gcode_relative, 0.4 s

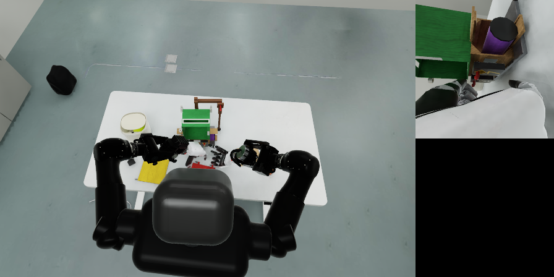R 433 -35 23, 64 76 -15, 0 -19 -98, 61, tips -26 124 205, -30 196 211, -39 127 163, -60 130 156, -82 134 150. L 352 31 7, -45 -4 -89, 63 -72 -29, 84, tips 27 96 188, 24 210 191, 37 127 148, 58 132 141, 79 136 135. Camera -81 -48 1099, 47 2 -88, 4 -100 -1

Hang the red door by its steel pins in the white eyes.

T1 G91 G1 X-1.4 Y-1.1 Z0.2 A0.0 B0.0 C0.0 S66.4
T2 G91 G1 X0.0 Y-1.3 Z-6.1 A0.3 B0.3 C-0.4 S88.3
